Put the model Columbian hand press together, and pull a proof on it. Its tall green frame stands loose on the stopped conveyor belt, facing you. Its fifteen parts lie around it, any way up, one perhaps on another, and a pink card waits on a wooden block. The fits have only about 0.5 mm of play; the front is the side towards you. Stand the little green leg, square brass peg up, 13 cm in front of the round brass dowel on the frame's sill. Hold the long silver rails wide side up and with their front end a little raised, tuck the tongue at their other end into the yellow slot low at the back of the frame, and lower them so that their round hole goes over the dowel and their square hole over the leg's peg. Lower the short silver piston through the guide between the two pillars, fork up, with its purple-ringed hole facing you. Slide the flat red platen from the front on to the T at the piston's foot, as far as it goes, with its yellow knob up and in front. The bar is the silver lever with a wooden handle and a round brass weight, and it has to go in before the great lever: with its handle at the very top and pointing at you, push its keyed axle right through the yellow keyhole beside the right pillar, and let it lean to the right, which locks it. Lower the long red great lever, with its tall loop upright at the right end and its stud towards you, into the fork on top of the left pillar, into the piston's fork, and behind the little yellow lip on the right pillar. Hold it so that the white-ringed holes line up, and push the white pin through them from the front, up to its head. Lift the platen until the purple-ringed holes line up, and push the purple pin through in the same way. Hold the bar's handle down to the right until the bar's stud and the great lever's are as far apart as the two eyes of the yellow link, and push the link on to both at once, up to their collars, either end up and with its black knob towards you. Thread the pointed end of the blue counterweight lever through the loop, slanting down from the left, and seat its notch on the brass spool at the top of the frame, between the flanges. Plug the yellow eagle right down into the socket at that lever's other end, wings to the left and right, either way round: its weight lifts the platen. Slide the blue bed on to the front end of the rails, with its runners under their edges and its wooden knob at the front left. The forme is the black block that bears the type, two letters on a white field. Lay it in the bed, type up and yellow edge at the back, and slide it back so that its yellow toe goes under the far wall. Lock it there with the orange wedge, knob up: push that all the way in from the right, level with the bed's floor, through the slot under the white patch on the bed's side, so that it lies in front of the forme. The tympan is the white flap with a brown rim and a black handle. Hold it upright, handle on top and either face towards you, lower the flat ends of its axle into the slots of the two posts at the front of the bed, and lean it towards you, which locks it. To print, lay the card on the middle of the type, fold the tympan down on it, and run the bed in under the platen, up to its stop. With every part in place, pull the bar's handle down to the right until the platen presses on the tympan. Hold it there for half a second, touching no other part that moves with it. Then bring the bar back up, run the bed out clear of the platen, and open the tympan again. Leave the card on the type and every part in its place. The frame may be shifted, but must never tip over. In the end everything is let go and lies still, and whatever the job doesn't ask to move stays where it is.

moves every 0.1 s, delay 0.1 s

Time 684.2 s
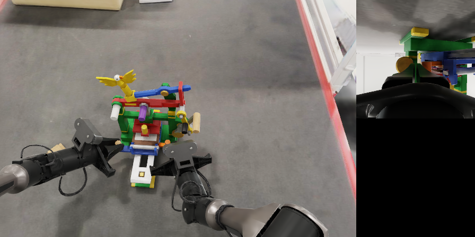C556 R497683349475541587404501472002 L460683347568548556435502576016

R495501500 L499498503
R495499500 L500498503
R495497500501499500500 L500498503
R496496500 L499498503
R497496500 L499498503
